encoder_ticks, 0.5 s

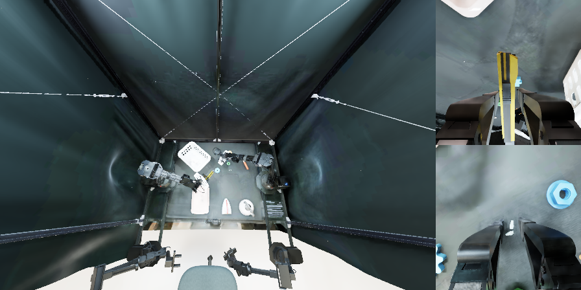R joints -28 24 18 -4 21 7, 226 -31 12, 23 39 -89, 86 -51 0, 16. L joints -13 2 33 43 44 92, 18 73 107, 41 -40 -82, 70 71 0, 20. Camera -241 1 1259, 45 -1 -89, 1 -100 2
1731,2319,2252,1999,2288,2132,16,1905,2066,2428,2535,2545,3097,20

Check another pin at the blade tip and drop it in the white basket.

1725,2324,2267,1995,2281,2135,0,1905,2066,2428,2535,2545,3097,0
